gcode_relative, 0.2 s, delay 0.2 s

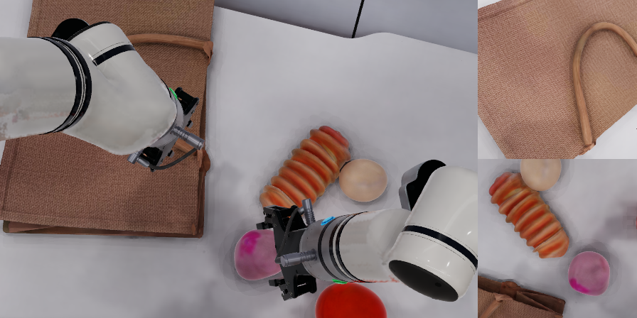R 319 -37 156, 12 36 -93, -85 -45 -28, 54. L 416 103 173, 27 1 -96, 92 -30 25, 32. Camera 110 -53 989, 34 9 -94, 26 -97 0

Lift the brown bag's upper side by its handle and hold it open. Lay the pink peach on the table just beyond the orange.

T1 G91 G1 X-3.7 Y3.4 Z-0.1 A-2.2 B1.6 C-1.3 S53.8
T2 G91 G1 X-2.2 Y1.1 Z5.9 A2.2 B-0.9 C1.0 S31.3
